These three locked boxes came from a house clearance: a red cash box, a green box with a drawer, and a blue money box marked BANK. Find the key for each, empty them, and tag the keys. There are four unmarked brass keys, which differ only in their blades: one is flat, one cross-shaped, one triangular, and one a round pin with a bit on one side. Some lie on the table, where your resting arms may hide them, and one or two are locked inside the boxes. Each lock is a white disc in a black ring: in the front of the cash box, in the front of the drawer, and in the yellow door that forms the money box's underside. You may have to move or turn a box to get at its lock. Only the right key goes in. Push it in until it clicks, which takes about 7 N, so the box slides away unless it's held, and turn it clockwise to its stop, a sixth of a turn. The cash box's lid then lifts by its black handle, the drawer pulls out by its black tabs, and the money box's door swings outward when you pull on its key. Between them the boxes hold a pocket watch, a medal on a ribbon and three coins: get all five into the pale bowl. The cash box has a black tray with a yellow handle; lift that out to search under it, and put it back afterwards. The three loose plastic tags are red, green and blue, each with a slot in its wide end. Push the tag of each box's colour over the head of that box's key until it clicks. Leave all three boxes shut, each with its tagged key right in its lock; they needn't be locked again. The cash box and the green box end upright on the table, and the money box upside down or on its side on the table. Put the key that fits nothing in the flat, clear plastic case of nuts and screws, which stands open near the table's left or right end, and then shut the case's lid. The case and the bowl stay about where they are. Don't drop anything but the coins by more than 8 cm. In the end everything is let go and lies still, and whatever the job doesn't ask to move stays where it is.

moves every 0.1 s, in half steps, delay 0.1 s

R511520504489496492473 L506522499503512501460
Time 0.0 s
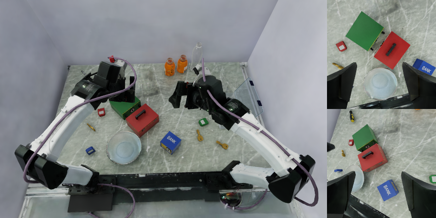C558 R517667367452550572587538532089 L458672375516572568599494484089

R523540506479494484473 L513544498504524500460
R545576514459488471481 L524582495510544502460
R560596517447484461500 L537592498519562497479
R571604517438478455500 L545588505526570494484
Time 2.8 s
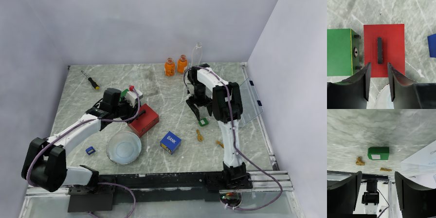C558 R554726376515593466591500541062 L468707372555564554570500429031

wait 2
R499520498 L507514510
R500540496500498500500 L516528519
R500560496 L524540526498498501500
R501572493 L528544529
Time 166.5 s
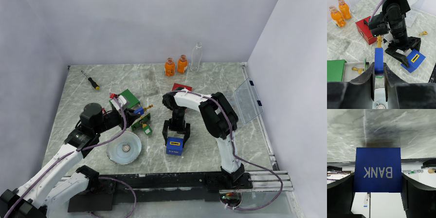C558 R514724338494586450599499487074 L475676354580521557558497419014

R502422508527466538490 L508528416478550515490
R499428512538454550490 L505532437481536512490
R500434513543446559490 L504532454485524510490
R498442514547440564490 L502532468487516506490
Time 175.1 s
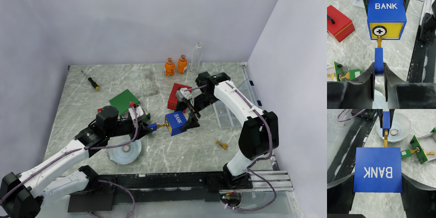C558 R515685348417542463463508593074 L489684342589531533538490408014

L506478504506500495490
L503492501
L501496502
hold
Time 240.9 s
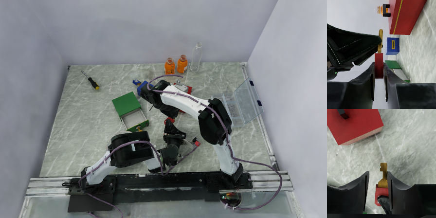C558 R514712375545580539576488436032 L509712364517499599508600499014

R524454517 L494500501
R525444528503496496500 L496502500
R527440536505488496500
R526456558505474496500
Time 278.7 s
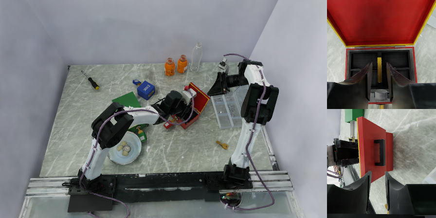C558 R558705400414550513551576540024 L532723390566550556565500424026

R502506499
R500504500
R499504498
hold
hold
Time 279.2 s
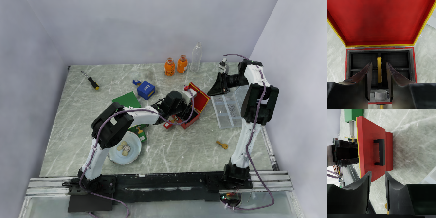C558 R558706400415551513551576539024 L532723390565550557565500424026

hold
hold
hold
L500498500502500499474
L500498500502500499474
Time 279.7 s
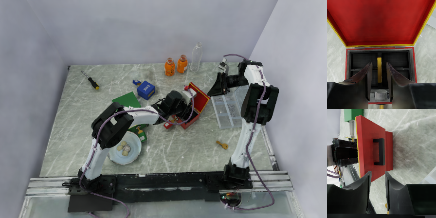C558 R558706400415551513551576539024 L532723390565550557565500424016

L500490500500500500485
L499484498500500500495
L499464498500500500494
L499442498500500500494
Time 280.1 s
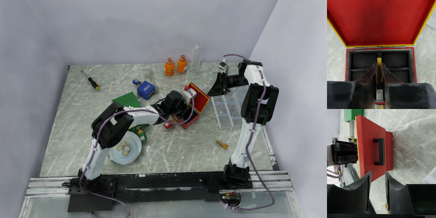C558 R558706400415551513551576539024 L532723390565550557565501424007

R501476502 L498420496
R500450500 L498402496
R495408494505500496526 L497398495
R490370489511502490526 L496404495
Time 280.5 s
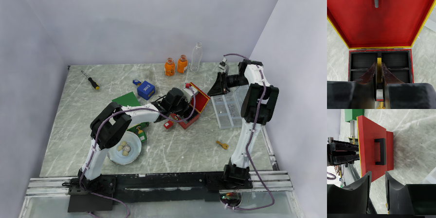C558 R558703400415551513551576539031 L533716390565551556565501424007

R479356470517502480519 L495432494
R469356455523504473500 L492458493
R456392437530506461500 L470468497500494500494
R449432429532510453500 L449462501500490500494
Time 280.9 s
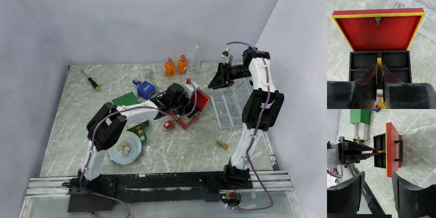C558 R555681394421558521560564549050 L533711390565551556565501424007

R449506427535514445500 L411450508502482499494
R454550442543516439500 L376446512502476499494
R464602464546518439500 L344448523500470500494
R473622486548522443500 L333452531500466500494
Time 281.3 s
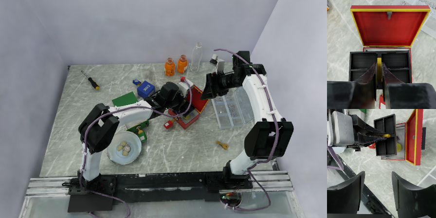C558 R544685374438573530573538557050 L521705392561549562571501430007

R485626514546522453500 L333460527500466500494
R491622531544522463500 L337468518498468501494
R495598545540520473500 L341474512496470502494
R493578546539518479500 L341474512495470503494
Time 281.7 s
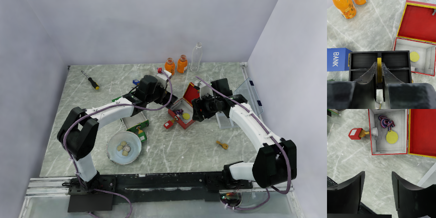C558 R540708366456580541580514559050 L497697398550547573582501443007

R493546548534516488500 L351478509495472503494
R492526546531512491500 L360482506495474503494
R495504545525512497500 L383492497493480504494
R497494539520510499500 L401500493493484504494
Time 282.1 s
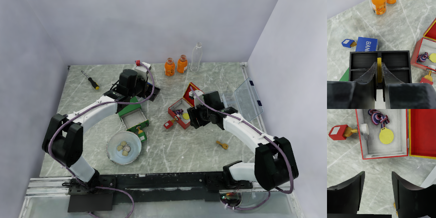C558 R540717368463579549582503557050 L475691403537546581591501458007

R496490533515508499500 L425506488491490504494
R495492527512506501500 L443510484493494504494
R497494521509504500500 L465512479493498504494
R496496520507504501500 L480512478494502501494
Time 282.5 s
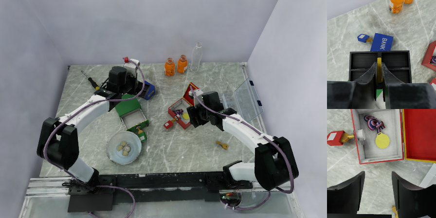C558 R540716370464577553583500556050 L466690405531547583594501465007

R496498515504502500500 L489512477494504501494
R498500510 L489512478495504503494
R498504505 L489512478495504503494
R499506503 L489512478495504503494
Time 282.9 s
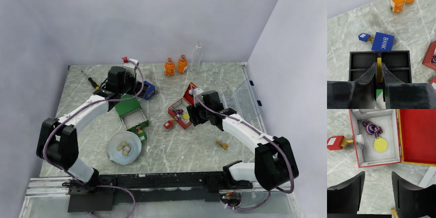C558 R539715372464575556584499555050 L466690404531548582593501464007

R501506502 L491510482
L493506490
L498504496
L500504500
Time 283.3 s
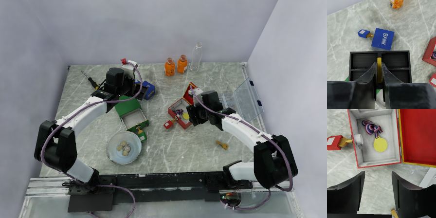C558 R539716372465576555584499555050 L465691402532549581593500464007

hold
hold
hold
R486494512498486496487
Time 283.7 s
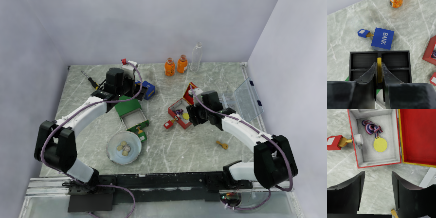C558 R539716372465576555584499555050 L465691402532549581593501463007

R471490523496472491487
R450486543491446487490
R432484556488424486500
R421490552485410487500
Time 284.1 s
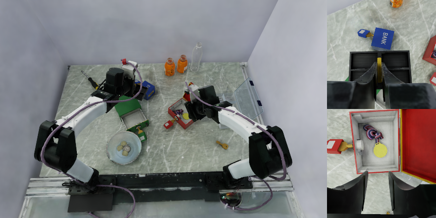C558 R536715378462579549577497564037 L465691402532549581593501463007

R419502544484402490500
R429510524485408496500
R436514509485416501500
R450512493487432504500
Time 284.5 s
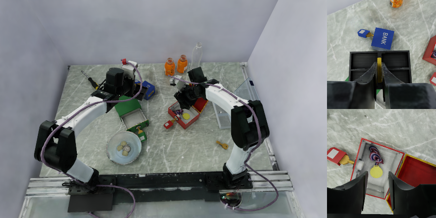C558 R523716391450583525543498590037 L465691402532549581593501463007

R459506489487446506500
R472500480489462505500
R481496476491474504500
R489494472493484504500
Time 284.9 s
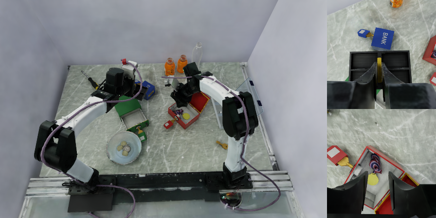C558 R520717393446583513525501597037 L465691402532549581593501463007

R490492476494488505500
R489492478494490505500
R490492480494492505500
R492492484495494504500
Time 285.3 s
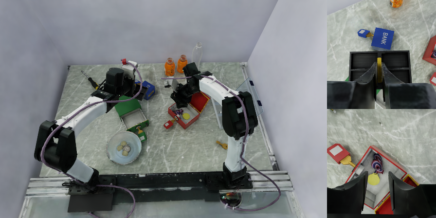C558 R519717391445583510522503598037 L465691402532549581593501463007

R493492490497496504500
R496492495
R498492501
R499494503
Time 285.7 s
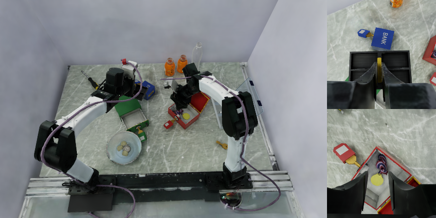C558 R518717389444582507520505598037 L465691402532549581593501463007

R500494504
R502496504
R501496502
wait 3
R501516502
R499536503
R499562503
R502588499
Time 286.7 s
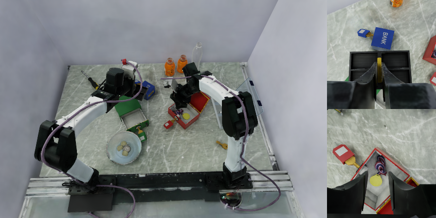C558 R518717391443582509520503598037 L465691402532550581593501463007

R503598496
R502600499
R502588499
R503576496
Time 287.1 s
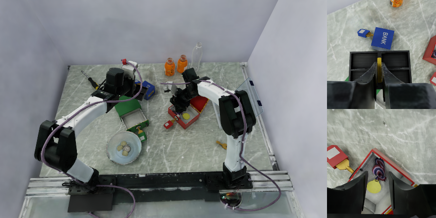C558 R518727391443582509520503598037 L465691402532550581593501463007

R503556496
R504546494
R505540491
R505540488494500496500
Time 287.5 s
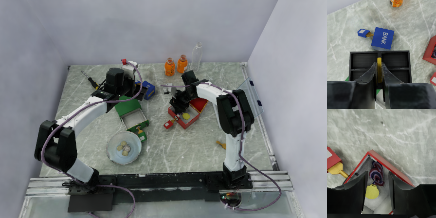C558 R517729392442581510519501598037 L465691402532550581593501463007

R506540486491500495463
R506540486491500495463
R506538486494500496476
R505526488
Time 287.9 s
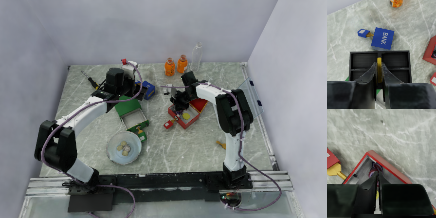C558 R517732391442581509519503598000 L465691402532549581593501463007

R505520488
R509520487496500495500
R509520487495502494500
R509520487495502494500
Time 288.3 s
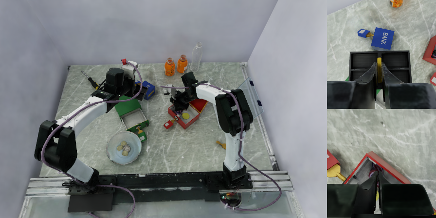C558 R517732392442581510519502598000 L465691402532549581593501463007

R512520488495502494500
R511520486495502494500
R511520486495502494500
R511520486495502494500
R511520486493502495500
R511520486493502495500
R511520486494502492500
R511520486494502492500
R511520486494502492500
R514520487494502492500
R513522485492502493500
R513506485492502493500
R513488485494502492500
R513484485495494494540
R512478483496486493540
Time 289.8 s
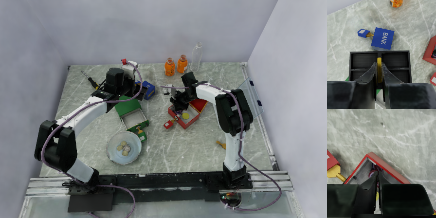C558 R517732392441580510519502598006 L465691402532549581593501463007

R511476481500472491534
R509472487505460493500
R501466502511460499500
R498466505512462501500
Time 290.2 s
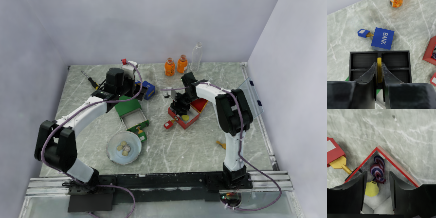C558 R519731388445583501505503600040 L465691402532549581593501463007

R495472504508474503500
R493472508505482506500
R493472508504490507500
R491472509502494508500
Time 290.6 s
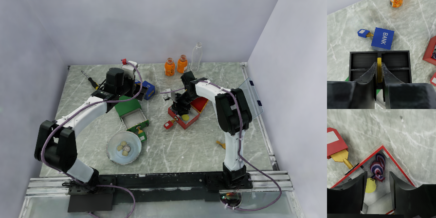C558 R520731388446584497495500600040 L465691402532549581593501463007

R490472507502496508500
R490472507502498508500
R490474507502498508500
R493480508
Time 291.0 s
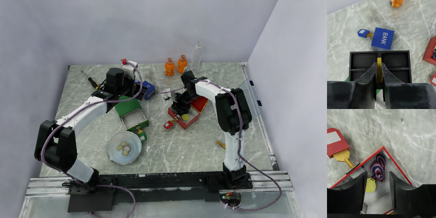C558 R519730388445583496494501600040 L465691402532549581593501463007

R495486507
R498490505
R502494504
R503496505
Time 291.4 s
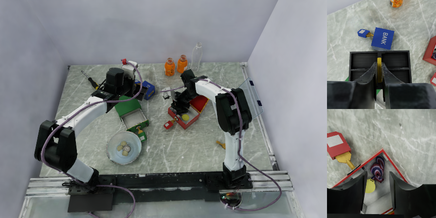C558 R518728388443582496493500600040 L465691402532549581593501463007

R503496505
R502496504
R502496504
R502496504
R502496504
R502496504
R502496504
R502496504
R500498500496500495500
R498502496488500493500
R499506494484500490500
R501522488479500488500
R506548475476500487500
R507560470474500488500
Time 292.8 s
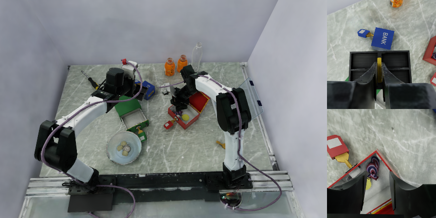C558 R517725391444582495493502600040 L465691402532549581593501463007

R506558472479500490500
R503550479484500490500
R502548481488500493500
R503548483488500493500
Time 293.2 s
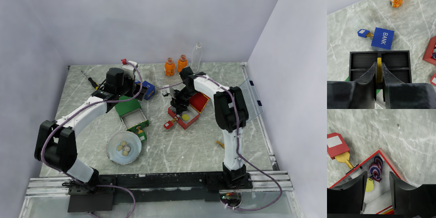C558 R517728389445583492493505600040 L465691402532549581593501463007

R503550483488500493500
R503552483488500493500
R503550483488500493500
R502546481489500492500
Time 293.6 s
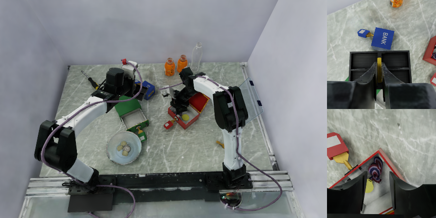C558 R517729390445583491493506600040 L465691402532549581593501463007

R502542481490500494500
R502542481490500494500
R503542483490500494500
R502542481490500494500
R503538483490500494500
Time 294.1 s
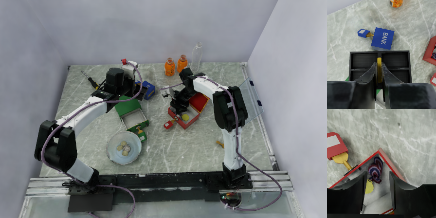C558 R518731389445583491493507600040 L465691402532549581593501463007

R505530487493502495500
R503512492496502495500
hold
R498498496
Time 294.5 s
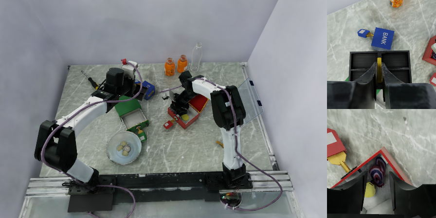C558 R518735388447584489494510599040 L465691402532549581593501463007

R498498496
R498498496
R498498496
R498498496
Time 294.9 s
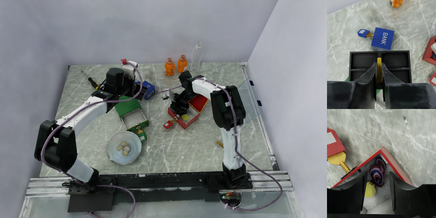C558 R518735388447584489495510599040 L465691402532549581593501463007

R498498496
R498498496
R498498496
R498498496
R498498496500498500460
R498498496500498500460
R500498500500500500474
R507498505500502500475
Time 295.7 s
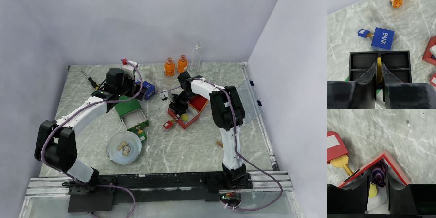C558 R517735387448584488493510599026 L465691402532549581593501463007

R511490508500502500475
R508484507500502500475
R508466507
R507446510
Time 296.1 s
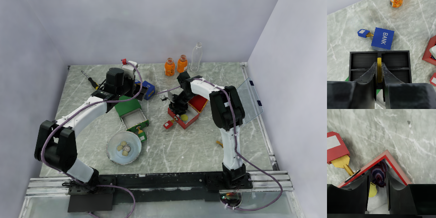C558 R517735386448585487493512599026 L465691402532549581593501463007

R504424512
R503406514506502504490
R504398513506502504490
R504394512509502505490
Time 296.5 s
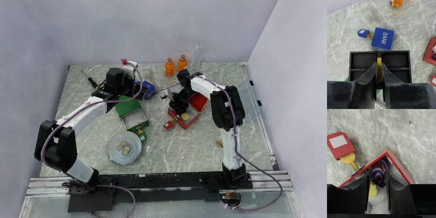C558 R518728385450585484493515599026 L465691402532549581593501463007

R503404514509502505490
R504418509507502505490
R504438509506502504490
R504454509507502505490
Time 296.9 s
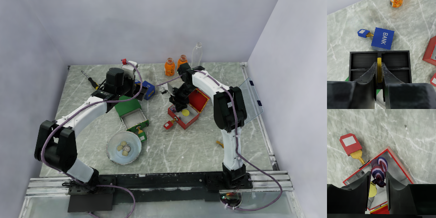C558 R517720386450585484493514599026 L465691402532549581593501463007

R504460512509502505490
R502460517510502506490
R500460518510502506490
R501460520512502505490
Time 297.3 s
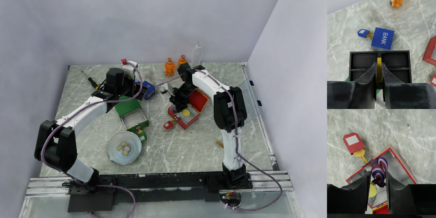C558 R518720385450585483494516599026 L465691402532549581593501463007

R500462518512500505490
R500472513509500505490
R500486509504500505490
hold
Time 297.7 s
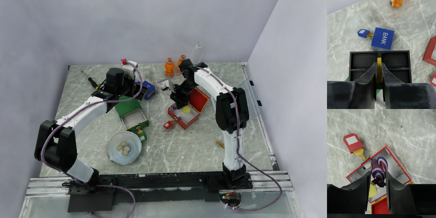C558 R518714387448585489494510599026 L465691402532549581593501463007

R499508498
R496510497
R496510497
R496510497
R496508497
R496508497
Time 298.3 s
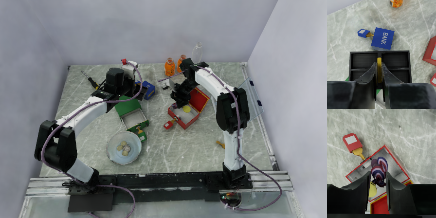C558 R518714388448584489495510599026 L465691402532549581593501463007

R496508497
R499510498
R499510498
R499510498
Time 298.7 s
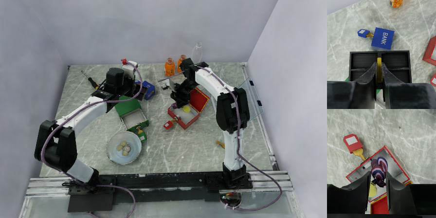C558 R518714388447584488494510599026 L465691402532549581593501463007

R499504476497514499490
R499498452498528501490
R488486417498554501490
R470454408507576505490
R443436416516592505490
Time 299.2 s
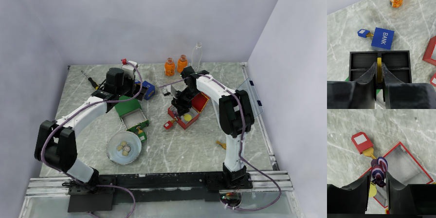C558 R519718374448585490510518598026 L465691402532549581593501463007

R428442431517604507490
R420462446513614509490
R418480451506620508490
R414488457506626508490
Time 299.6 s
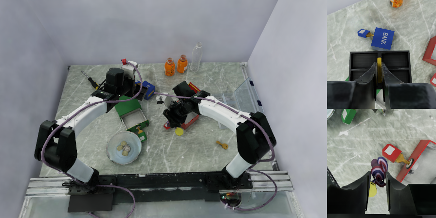C558 R508713356449585514547513587026 L465691402532549581593501463007

R410482466510628511490
R404484473511632513490
R402486477513634514490
R390490489512636512490
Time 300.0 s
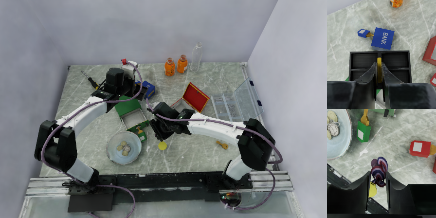C558 R494713344460586532578513562026 L465691402532549581593501463007

R383492493514634511490
R389496501516628510490
R400500505517622507490
R425506515517604503490
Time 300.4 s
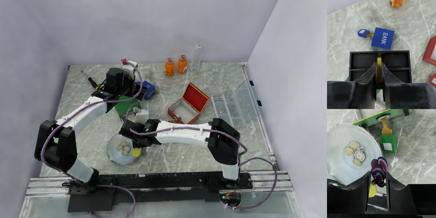C558 R468716337483586549598515508026 L465691402532549581593501463007

R444510521516588501490
R483526524516564497490
R503540525518546496490
R520548523519530493490
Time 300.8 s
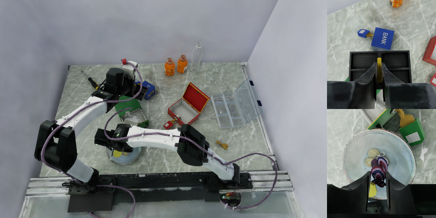C558 R457722337499586551596516477026 L465691402532549581593501463007

R516548523520520495490
R511542523519512497490
R511538523519510497490
R507522523519508497490
